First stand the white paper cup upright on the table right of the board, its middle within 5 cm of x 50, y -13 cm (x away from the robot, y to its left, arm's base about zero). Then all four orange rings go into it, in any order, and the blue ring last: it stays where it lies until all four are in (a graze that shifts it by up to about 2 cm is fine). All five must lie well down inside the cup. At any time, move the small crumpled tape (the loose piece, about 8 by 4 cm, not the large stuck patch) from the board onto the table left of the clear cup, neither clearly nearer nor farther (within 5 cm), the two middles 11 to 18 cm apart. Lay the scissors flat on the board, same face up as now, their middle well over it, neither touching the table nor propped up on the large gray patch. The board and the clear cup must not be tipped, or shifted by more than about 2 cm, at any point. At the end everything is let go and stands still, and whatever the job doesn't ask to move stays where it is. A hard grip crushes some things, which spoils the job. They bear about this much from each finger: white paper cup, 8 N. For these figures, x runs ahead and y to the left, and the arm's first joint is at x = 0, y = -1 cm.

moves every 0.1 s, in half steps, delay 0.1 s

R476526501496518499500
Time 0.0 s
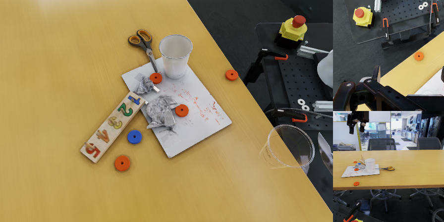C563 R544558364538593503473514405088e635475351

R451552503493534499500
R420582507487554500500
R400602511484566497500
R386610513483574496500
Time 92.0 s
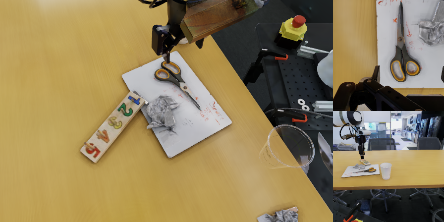C563 R506606341500600500413500451088e608478350

done
